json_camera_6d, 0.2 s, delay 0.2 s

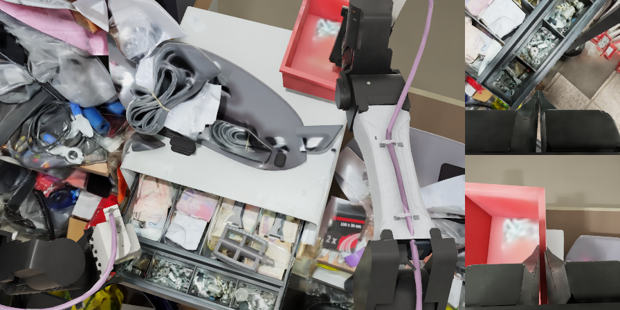R 200 -195 979, 15 -60 79, 97 25 1, 4. L -176 189 915, 69 9 72, 37 81 -46, 0. Camera 2197, 0 -42 -91
{"right": {"position": [0.200, -0.195, 0.979], "rotation": [0.201, -0.763, -0.614, 0.968, 0.249, 0.008], "gripper": 0.004}, "left": {"position": [-0.176, 0.189, 0.915], "rotation": [0.617, -0.584, -0.528, 0.372, 0.807, -0.459], "gripper": 0.000}}

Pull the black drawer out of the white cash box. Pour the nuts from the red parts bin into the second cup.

{"right": {"position": [0.190, -0.180, 1.019], "rotation": [0.248, -0.796, -0.552, 0.966, 0.250, 0.073], "gripper": 0.000}, "left": {"position": [-0.147, 0.238, 0.924], "rotation": [0.547, -0.625, -0.557, 0.451, 0.781, -0.433], "gripper": 0.000}}
